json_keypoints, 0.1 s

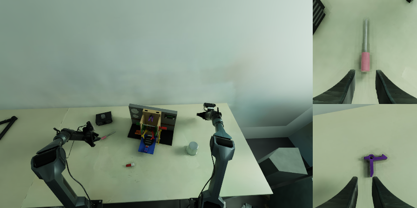R 574 -458 61, 57 -10 -81, -20 -98 -2, 19. L 417 346 56, 34 -48 -81, -81 -59 0, 28. Camera -54 -41 936, 66 -3 -75, -3 -100 1
{"right": {"points": [505.6, -445.9, 158.8, 578.1, -439.5, 61.4, 570.3, -477.2, 60.8]}, "left": {"points": [375.4, 403.1, 153.4, 397.2, 331.7, 56.4, 436.4, 360.1, 56.4]}}

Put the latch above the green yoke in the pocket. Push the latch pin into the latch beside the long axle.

{"right": {"points": [506.6, -453.9, 156.5, 578.2, -448.8, 58.2, 569.8, -487.9, 58.2]}, "left": {"points": [375.5, 403.1, 153.4, 397.2, 331.7, 56.4, 436.6, 360.1, 56.4]}}
